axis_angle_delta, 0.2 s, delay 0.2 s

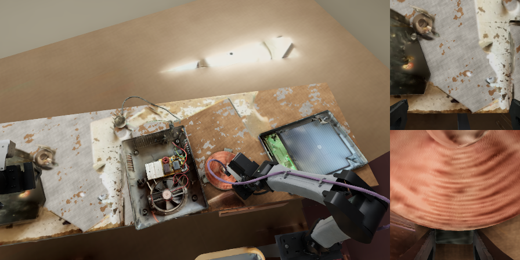R 224 -212 14, 13 9 -99, 57 -82 0, 32. L 274 445 298, 45 -1 -89, 1 -100 2, 90. Camera 5 -1 951, 46 -7 -88, -14 -99 0

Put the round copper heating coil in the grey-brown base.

right position: 0.4 -0.1 2.7; rotation: 0.56 -0.78 0.28 0.8; gripper: 0.0
left position: 0.0 0.0 0.0
